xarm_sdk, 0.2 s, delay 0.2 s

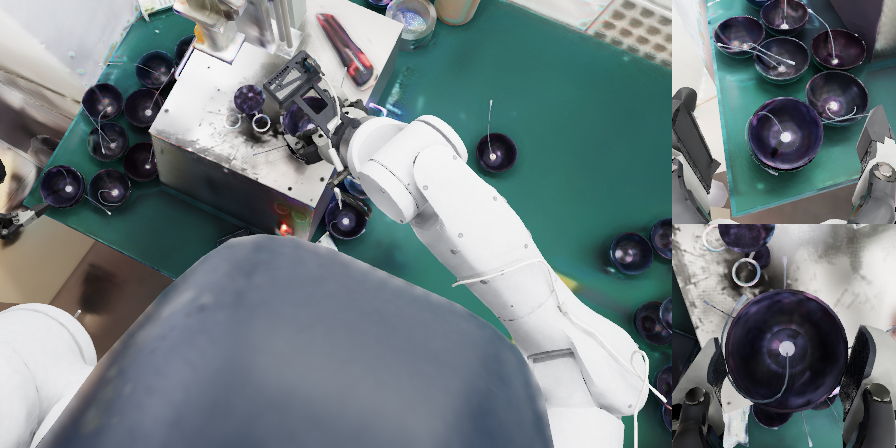R 411 166 266, 24 67 -71, 94 -34 0, 78. L 147 577 125, 92 -24 -31, -25 -97 0, 96. Camera 169 8 978, 17 8 -98, 44 -90 0
right.set_servo_cartesian([410.7, 165.8, 266.5, 179.9, -45.1, 70.1])
right.set_gripper_position(550)
left.set_servo_cartesian([147.2, 577.0, 125.5, 179.1, -72.1, -13.8])
left.set_gripper_position(678)

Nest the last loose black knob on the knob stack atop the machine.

right.set_servo_cartesian([409.1, 166.9, 254.4, 180.2, -45.1, 70.0])
right.set_gripper_position(305)
left.set_servo_cartesian([147.3, 576.8, 125.5, 179.2, -72.1, -13.9])
left.set_gripper_position(680)
